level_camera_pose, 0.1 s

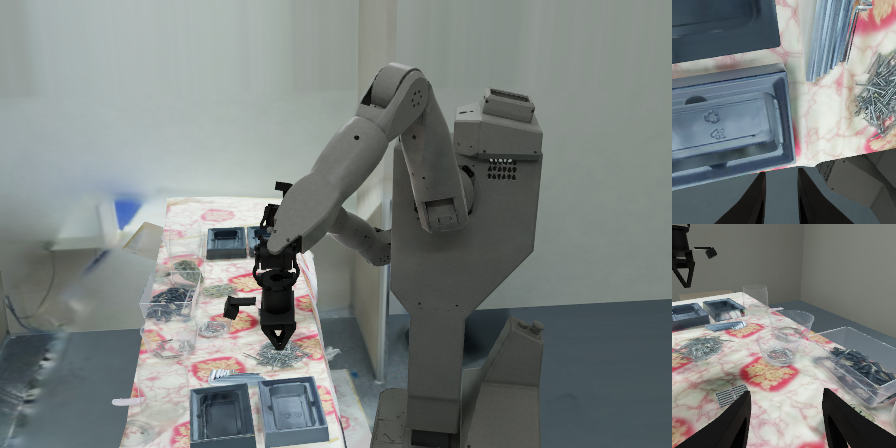R -182 706 1909, -41 3 -91, -91 0 41, 44. L -114 731 1315, -1 98 18, -6 -18 98, 20. Base. Head 22 56. Camera 866, 0 34 94, 100 0 0
R455676727459503409409500541044 L471683579499598518494482598020 B500500500 E500500

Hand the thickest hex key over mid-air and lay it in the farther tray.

R455676727459503409409500541045 L472683579499598518494482598021 B510497495
